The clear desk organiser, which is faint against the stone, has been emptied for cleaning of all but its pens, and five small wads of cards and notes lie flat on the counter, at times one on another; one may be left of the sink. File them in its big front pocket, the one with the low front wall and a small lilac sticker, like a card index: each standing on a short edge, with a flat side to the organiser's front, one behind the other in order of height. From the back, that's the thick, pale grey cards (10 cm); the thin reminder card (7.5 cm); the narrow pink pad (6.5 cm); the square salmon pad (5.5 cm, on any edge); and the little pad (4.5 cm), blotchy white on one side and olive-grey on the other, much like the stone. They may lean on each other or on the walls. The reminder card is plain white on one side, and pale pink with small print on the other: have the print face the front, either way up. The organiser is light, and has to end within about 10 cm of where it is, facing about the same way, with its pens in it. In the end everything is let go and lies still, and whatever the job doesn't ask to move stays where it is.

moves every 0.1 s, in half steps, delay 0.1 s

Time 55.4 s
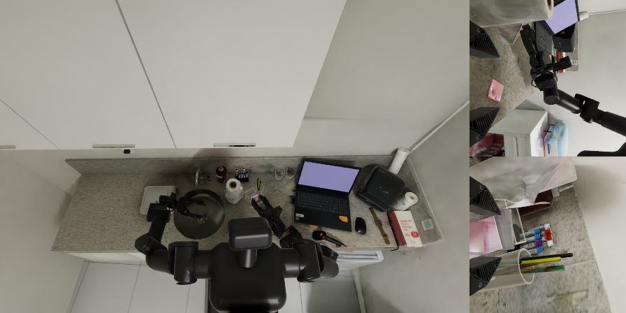C557 R537845392451515586586526544054e610791281 L458825361596517479478500402064e406781299

R514488473
R515502451492498495500
R512508435487494489500
R484514429472486476500
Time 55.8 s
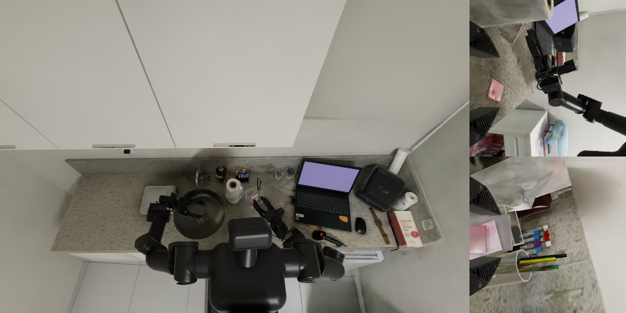C557 R539843385451518585586525544054e616786279 L458825361596517479478500402064e406781299

R458520433460482464500
R436502438457474459513e544450529
R454492463474480474513e521474523
R456490467474482472510
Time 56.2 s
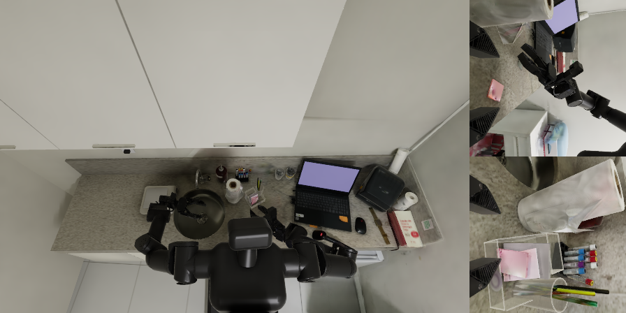C557 R532848372450551569585517549060e626777282 L458825361596517479478500402064e406781299

R470504470476486473500
R450488469476480471500
R466502472478484475500
R446490471476478471500
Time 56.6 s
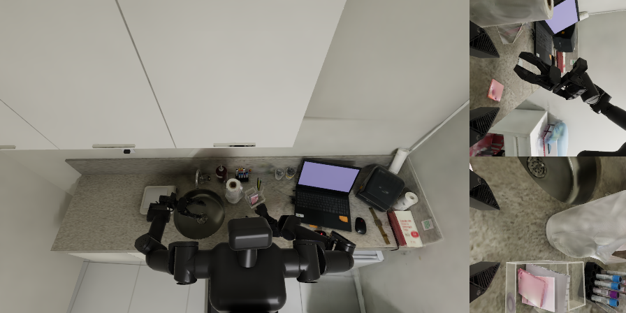C557 R525851363456574551582510556066e623777291 L458825361596517479478500402064e406781299

R468502476480484473500
R440490472476474467500e393550587
R442512445461468448500e337548618
R417500447461464450500
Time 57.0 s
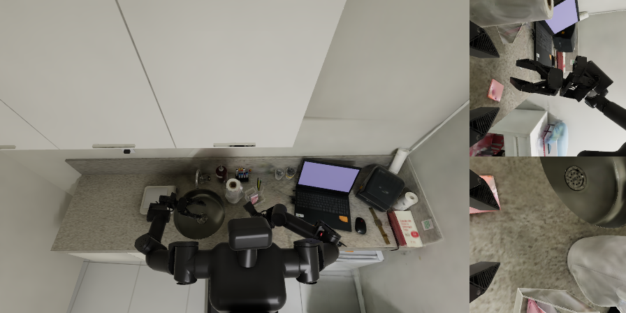C557 R516854351475594523573503568066e605783309 L458825361596517479478500402064e406781299

R427504458465466452500e332472637
R450506473476476465500e388452605
R482506495490486475500
R498504502497494488500
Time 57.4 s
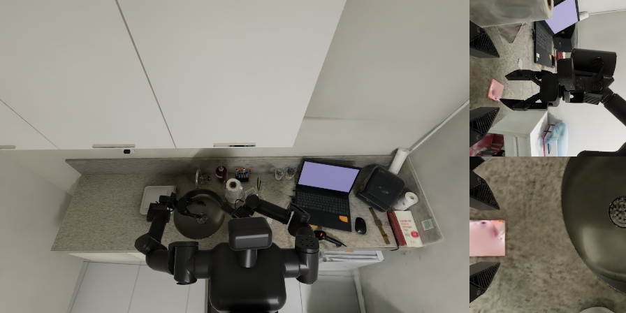C557 R506854344495600502561502579066e581782327 L458825361596517479478500402064e406781299

hold
Re500492508
Re500492508
hold
